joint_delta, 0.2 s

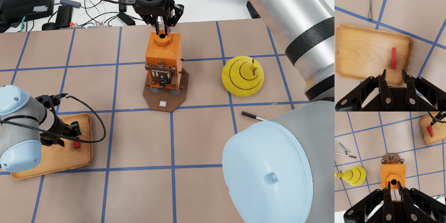R joints 110 -51 44 -85 -91 -150, 679 10 299, 0 -1 -100, 18 98 -1, 25. L joints -72 -92 -134 -43 90 -2, 408 367 70, -2 0 -100, 32 -95 -1, 52. Camera 166 -19 798, 42 4 -91, -3 -100 -5

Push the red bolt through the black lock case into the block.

R500500500500500500499 L500500500500500500498
